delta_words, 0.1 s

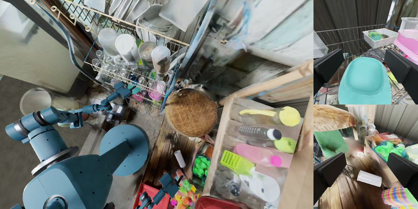R 174 947 -420, 74 37 57, 62 -4 -78, 72. L -233 958 348, 69 30 66, 69 0 -72, 72. Camera 1256, 0 99 15, 100 0 0

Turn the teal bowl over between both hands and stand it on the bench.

R right 0 L left 4 down 1 near 6 tipaway 1 cw 3
